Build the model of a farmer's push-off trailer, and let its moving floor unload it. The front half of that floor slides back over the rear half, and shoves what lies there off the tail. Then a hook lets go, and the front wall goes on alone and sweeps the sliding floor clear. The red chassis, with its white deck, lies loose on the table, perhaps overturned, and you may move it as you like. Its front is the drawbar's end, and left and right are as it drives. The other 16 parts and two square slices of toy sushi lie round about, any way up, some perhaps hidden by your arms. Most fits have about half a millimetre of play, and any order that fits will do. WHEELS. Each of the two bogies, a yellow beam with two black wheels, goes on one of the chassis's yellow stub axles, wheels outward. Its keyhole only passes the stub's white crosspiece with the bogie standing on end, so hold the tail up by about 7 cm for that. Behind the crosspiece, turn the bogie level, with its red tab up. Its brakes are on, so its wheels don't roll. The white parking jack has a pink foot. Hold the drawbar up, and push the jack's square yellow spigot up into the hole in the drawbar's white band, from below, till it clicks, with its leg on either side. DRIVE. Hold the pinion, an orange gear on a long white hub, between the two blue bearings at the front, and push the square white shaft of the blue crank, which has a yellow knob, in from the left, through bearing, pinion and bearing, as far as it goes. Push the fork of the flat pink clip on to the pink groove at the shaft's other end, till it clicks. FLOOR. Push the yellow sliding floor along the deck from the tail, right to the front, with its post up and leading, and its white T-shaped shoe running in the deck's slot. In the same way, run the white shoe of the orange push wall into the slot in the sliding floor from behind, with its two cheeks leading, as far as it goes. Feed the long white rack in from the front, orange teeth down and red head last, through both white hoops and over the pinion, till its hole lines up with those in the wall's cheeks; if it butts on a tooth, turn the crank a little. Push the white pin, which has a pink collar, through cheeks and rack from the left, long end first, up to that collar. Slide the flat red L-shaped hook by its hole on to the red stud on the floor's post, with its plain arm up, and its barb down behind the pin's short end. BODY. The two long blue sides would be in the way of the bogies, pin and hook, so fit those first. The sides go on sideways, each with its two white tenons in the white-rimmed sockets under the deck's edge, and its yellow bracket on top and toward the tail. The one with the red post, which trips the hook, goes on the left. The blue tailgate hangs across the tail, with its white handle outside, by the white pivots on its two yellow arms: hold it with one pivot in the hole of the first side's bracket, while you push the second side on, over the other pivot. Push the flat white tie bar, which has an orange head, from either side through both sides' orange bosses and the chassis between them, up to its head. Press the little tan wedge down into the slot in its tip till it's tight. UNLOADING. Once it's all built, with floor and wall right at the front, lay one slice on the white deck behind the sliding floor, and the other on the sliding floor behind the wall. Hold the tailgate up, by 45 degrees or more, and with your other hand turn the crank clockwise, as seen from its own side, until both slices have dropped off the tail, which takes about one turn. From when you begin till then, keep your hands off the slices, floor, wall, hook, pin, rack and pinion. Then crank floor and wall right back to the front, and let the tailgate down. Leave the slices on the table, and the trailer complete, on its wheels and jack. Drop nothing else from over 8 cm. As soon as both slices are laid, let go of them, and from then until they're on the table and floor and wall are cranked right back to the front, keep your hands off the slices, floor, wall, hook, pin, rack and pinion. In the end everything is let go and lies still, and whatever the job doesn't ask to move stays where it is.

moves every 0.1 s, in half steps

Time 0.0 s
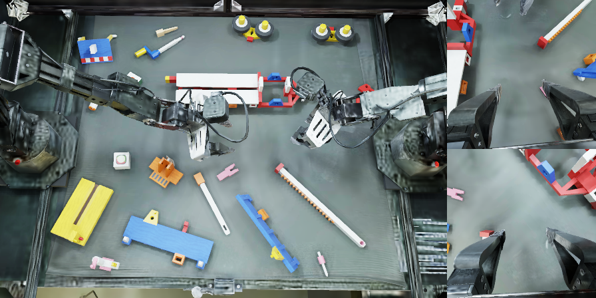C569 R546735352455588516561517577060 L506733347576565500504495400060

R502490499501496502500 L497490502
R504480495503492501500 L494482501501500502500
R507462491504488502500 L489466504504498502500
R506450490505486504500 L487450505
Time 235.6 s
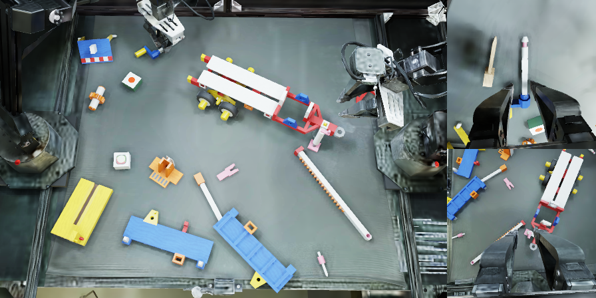C569 R556685342440580502503500600022 L458748419501599486565489425024

L504490502
L504492502
L504492502501500497476
L505492504502500499476
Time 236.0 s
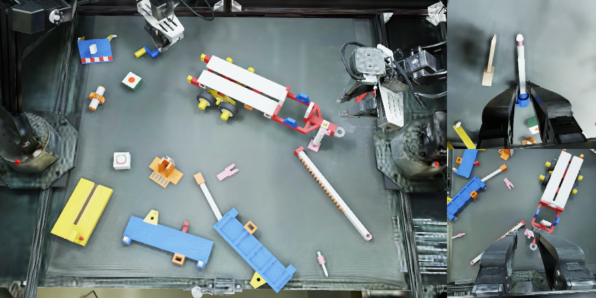C569 R556685342440580502503500600022 L458748419501599485566489425009

L503490505502500499489
L505492504502500499493
L504492507503502498493
L505494504502500499493
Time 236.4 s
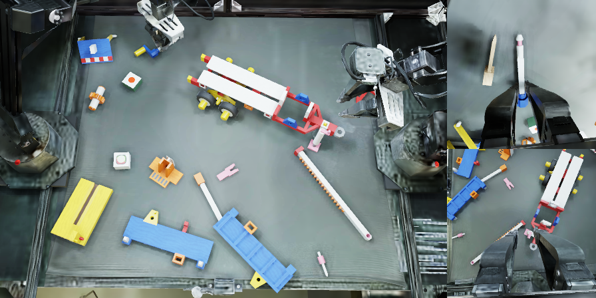C569 R556685342440580502503500600022 L458748419501599486565489425007

L504496502
L503496501
hold
hold
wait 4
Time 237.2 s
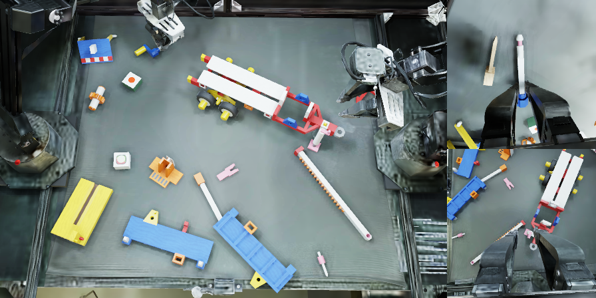C569 R556685342440580502503500600022 L458748419501599486566489425007

R489498502500496500513 L499488498
R479496503500492500513 L500478500
R463492508498488501508 L500462500
R453488512499484503500 L501452502
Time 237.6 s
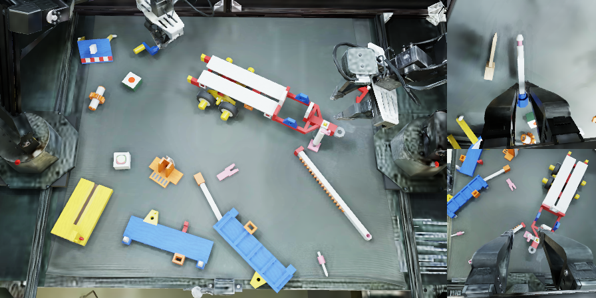C569 R552685343441581498496500600034 L458744419501599485566489425007

R438484514498480504500 L511444491500492496493
R429484514496476505500 L522440482498484492493
R420482515496474505500 L533446469491476489493
R419480516496472505500 L541454459488472488493
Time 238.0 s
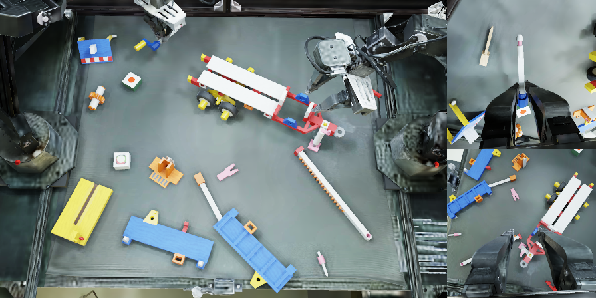C569 R540683345441580487479500598034 L461735416506598483574484434007

R436482510496478505500 L534466463489478490493
R437482512496478505500 L534470463488478491493
R430480512496474505500 L534472459486474492493
R436480510496478505500 L531474463488476491493
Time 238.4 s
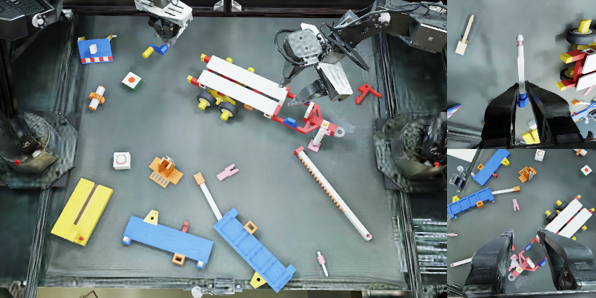C569 R528682348443579477463500593034 L466729410514597478582476448007

R438484509496478505500 L536470455485474490493
R434486507496476505500 L538468447480470493493
R447500501498486504500 L539468437474466495493
R463514492498496504500 L536468432472468496493
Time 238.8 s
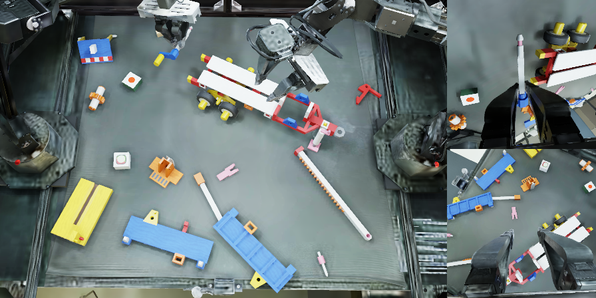C569 R517682349445578470453501588034 L473723402523593471590468469007

R480508491 L534468433470468497493
R491498489 L533470431468468498493
R498496489 L532472432467468499493
R502494492 L530470433465470500493
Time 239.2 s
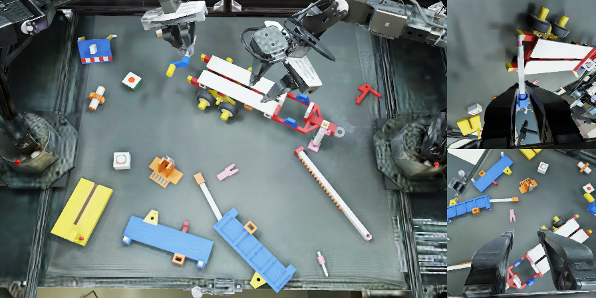C569 R515683349444577470454501589034 L480717392531586461593464495007

R501494490 L527472432464472503493
R502494492 L527472435464472503493
R502496496 L526474434464472505493
R503496498 L523474433462474506493
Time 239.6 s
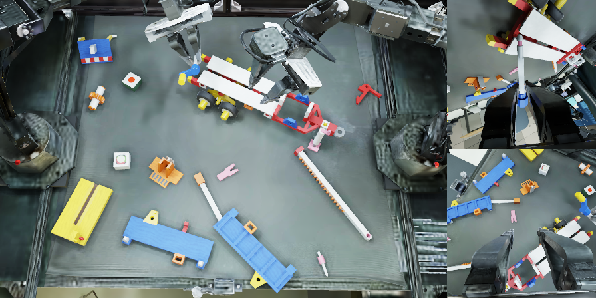C569 R515683348444577469453501588034 L485711382538578450592468520008

R503496498 L521474434461476509493
R503498498 L520476437460478510493
L520476439461478512493
L520478439459478513493
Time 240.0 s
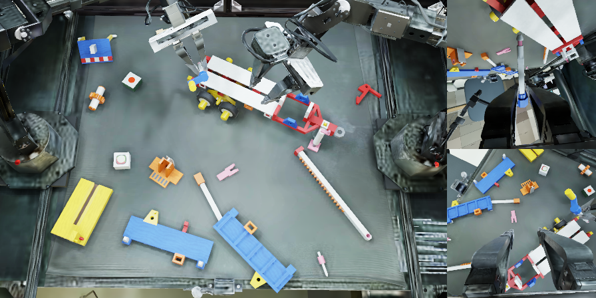C569 R516682348443577469453501588034 L489706373542568440589480540008

L516478441460480515493
L516478441460480515493
L513480443458482516493
L514480445458484516493
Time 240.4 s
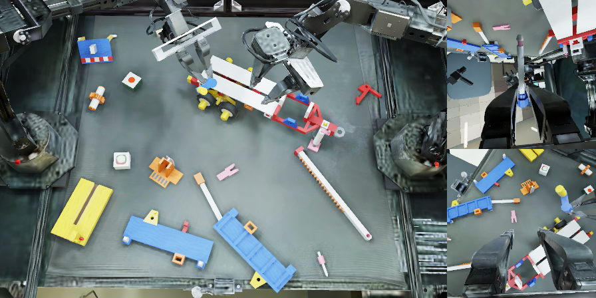C569 R516683348444577469453501588034 L492701365545558432584499554008

L513480448457484518493
L511482449457484521493
L511486452458486523493
L511486452458488523493
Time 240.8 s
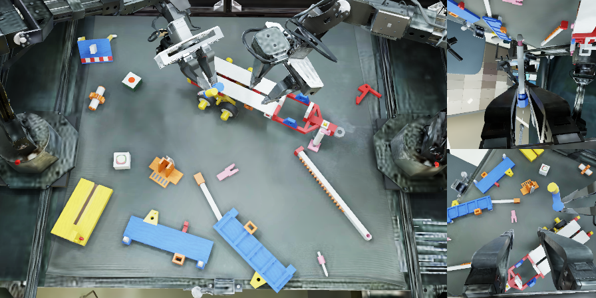C569 R516683348444577469453501588034 L495696357546546424577521560008

L510488454458488523493
L509490457456488524493
L510494462457488526493
L511496463455490527493
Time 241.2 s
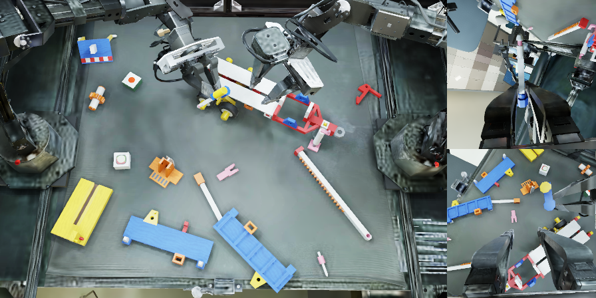C569 R516683348444577469453501588034 L497692351547534419568544558008

L511498463455492529493
L510502466455492529493
L510504466456492531493
L509506469456492531493
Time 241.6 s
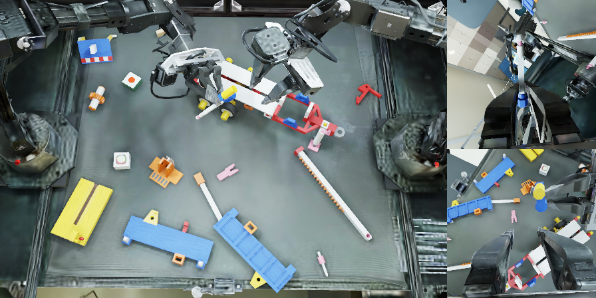C569 R516683348444577469453501588034 L499689346548522415557566549008

L511508472456494531493
L511510475457494530493
L506514483469498523493
L505514485471498522493
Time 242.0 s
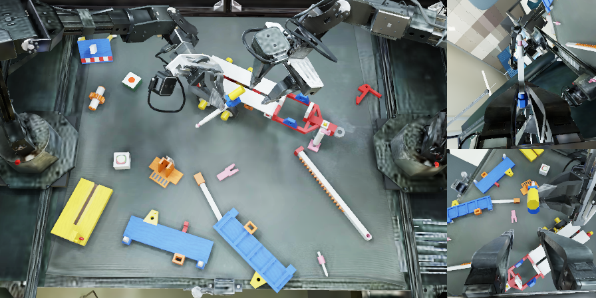C569 R516683348444577469453501588034 L500688343548512413547581537008

L505514485469496523493
L507514484470496525493
L509518483469498526493
L510518485465498528493
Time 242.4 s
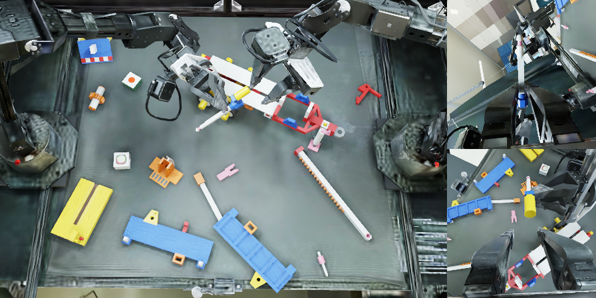C569 R516683348444577469453501588034 L502687341549505413536590525008

L506520487470498525493
L504520491480498517493
L500518493487500510493
L501520497491500508493
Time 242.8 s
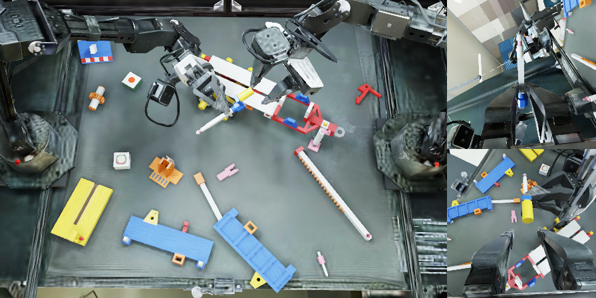C569 R516683348444577469453501588034 L502688340549501413531593519008

L501520497491500508493
L501518497492500507493
L498514497494500506493
L499508498
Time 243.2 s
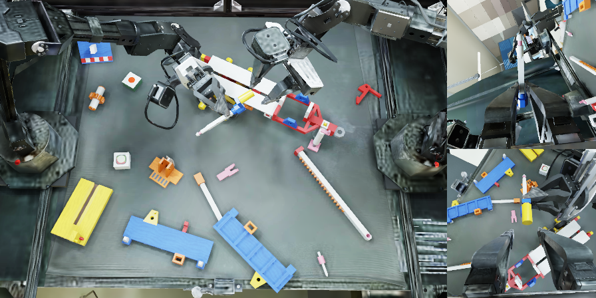C569 R516683348444577469453501588034 L502690340549500413529595516008

hold
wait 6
R495502499
R489504497
R490506494
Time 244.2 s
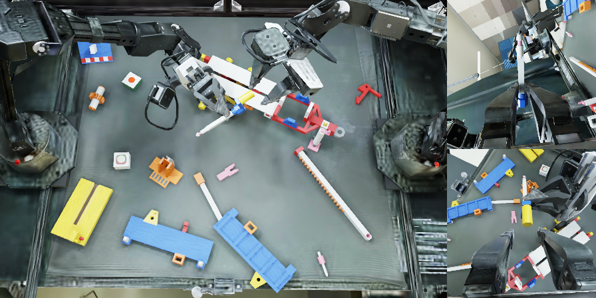C569 R515683348443576469453500588034 L502690340549499413528595515008

R485508498502504499500
R483508499
R485508498
R483506499
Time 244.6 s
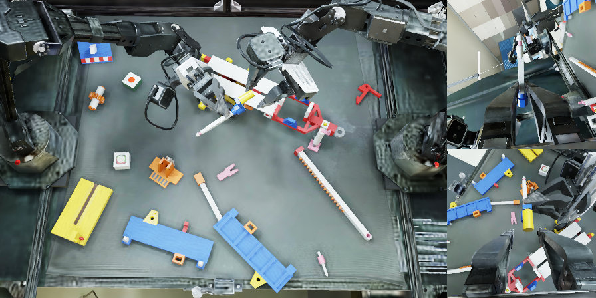C569 R514684347443577471454500589034 L502690340549499413528595515008

R483506499500504500500
R485504498
R485506498
R486508499
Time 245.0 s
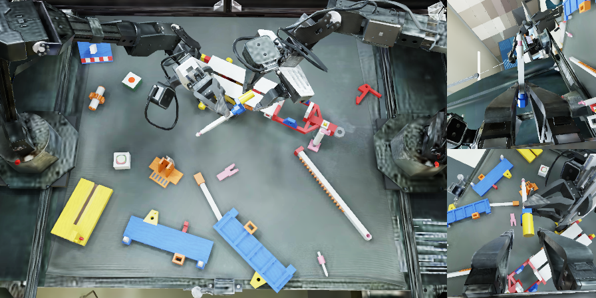C569 R512685346443577471455500589034 L502690340549499413528595515008

R487510501
R487510498
R487512498
R488514496
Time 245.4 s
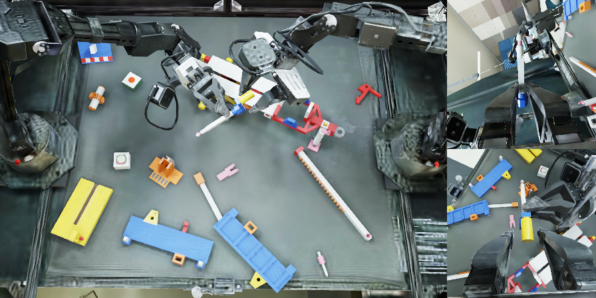C569 R510686346442577471455500589034 L502690340549499413528595515008

R489516497
R488516496
R491516496
R495514499
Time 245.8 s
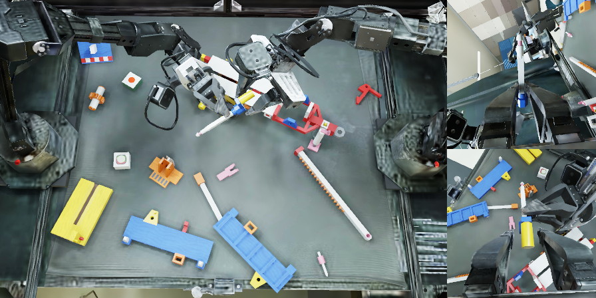C569 R509688345442576472455499589034 L502690340549499413528595515008

R497510499
R498508501
R497508499
R499508498
R500506500
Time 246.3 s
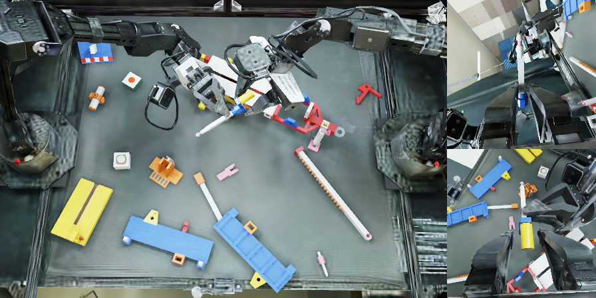C569 R508688345443577472455500589034 L502690340549499413528595515008

hold
hold
R500502500500500500465
R500502500500500500465
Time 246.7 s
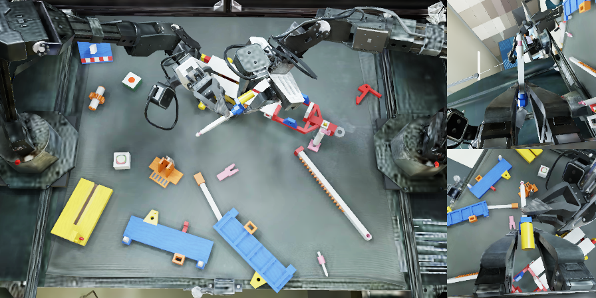C569 R508689345443577472455500589019 L502690340549499413528595515008

R498500501500500500479
R499500503500500500483
R498498501500500500483
R498498501500500500483
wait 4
L500498500500500500514
L500498500500500500512
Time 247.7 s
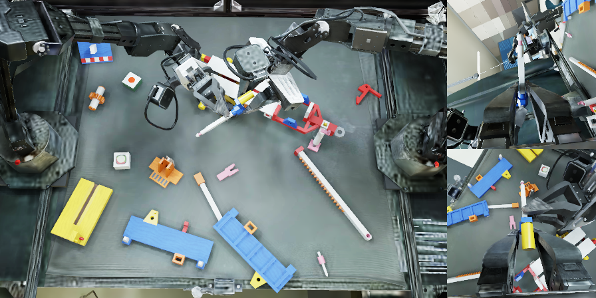C569 R508689345443577471455500589018 L502690340549500413528595515009

L500498500500500500509
R499496503
R499496503
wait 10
L494500510
L491498520
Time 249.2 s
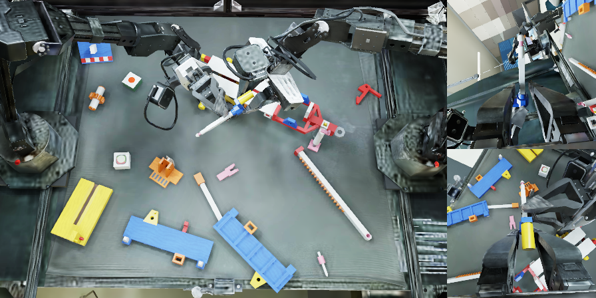C569 R508689345443577471455500589018 L502690340548500412528595515019

L484498533
L480498545
L474500555505496492500
L472504559511496487500
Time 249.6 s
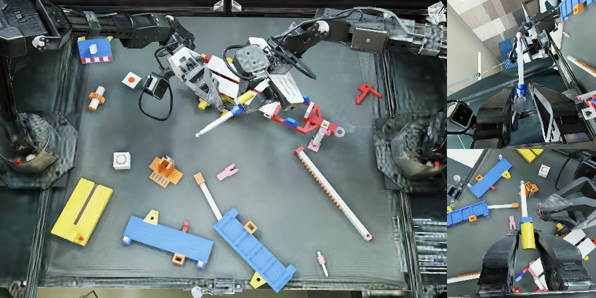C569 R508689345443577471455500589018 L498690346549500413530594516019

L470506555519494477509
L472510551525492471509
L473510544530492468505
L472510540530492468500
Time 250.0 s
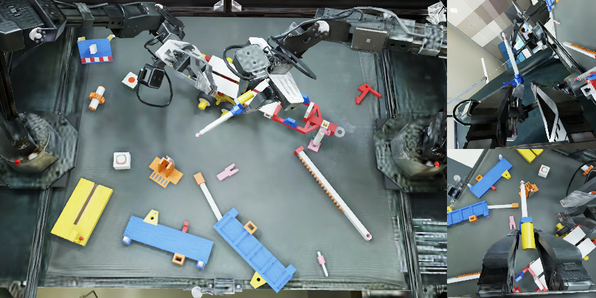C569 R508689345443577471455500589018 L494692354552504415545584531027

L474510539530492468500
L474512539532492467500
L473510537533492469500
L471512538533492469500
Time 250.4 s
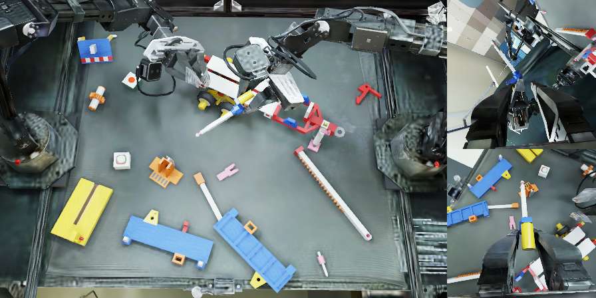C569 R508689345443577471455500589018 L489694360557509418558566548027

L470512536534494471500
L470514536534496471500
L469512535534496471500
L469514535534496471500
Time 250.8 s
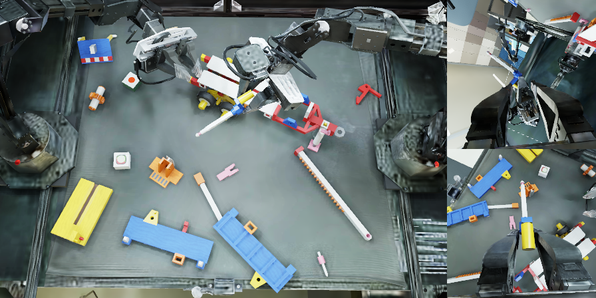C569 R508689345443577471455500589018 L484696366561514422567543560027

L468512533535496472500
L468514533535496472500
L467514531535498472500
L466514529537500473500
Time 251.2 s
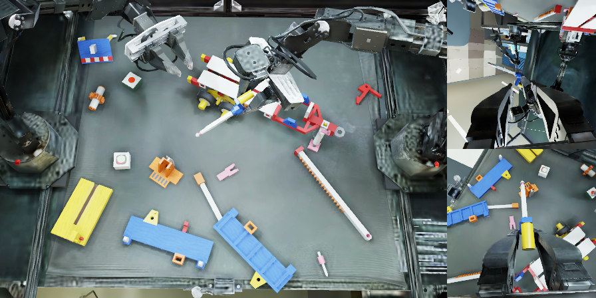C569 R508689345443577471455500589018 L479698371565520426572516567027

L466512529537500473500
L466514529537500473500
L464516529536500474500
L463516527538500475500
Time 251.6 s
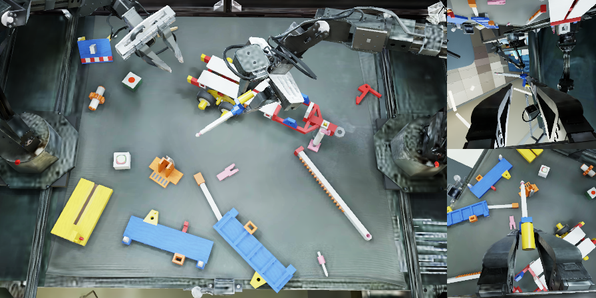C569 R508689345443577471455500589018 L474701376568525431573489567027

L463514527538502475500
L463516524539502476500
L463516524539504476500
L462514523539504476500
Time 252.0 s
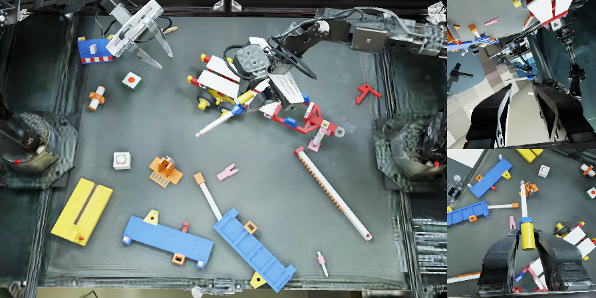C569 R508689345443577471455500589018 L468703380570530435571463560027

L462516523539504476500
L459516522539504476500
L461516521541506478500
L461516521542508480500
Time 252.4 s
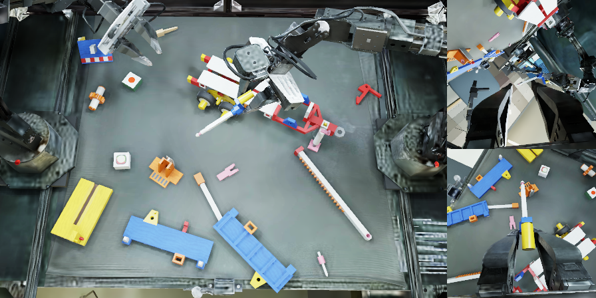C569 R508689345443577471455500589018 L461705383573535441566440546027

L461518516540508481500
L459518517540508481500
L461518516542510480500
L460518515542510480500
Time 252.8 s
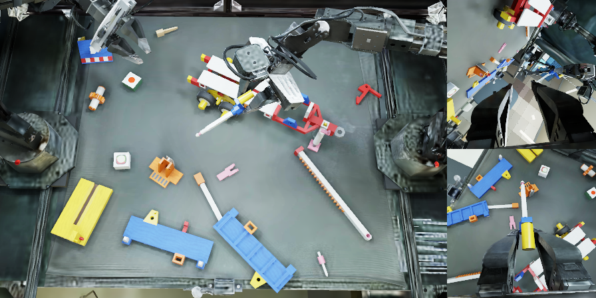C569 R508689345443577471455500589018 L455708386574540445560424525027

L460518515543510482500
L457516514541510483500
L458518511541512483500
L460518510541512483500
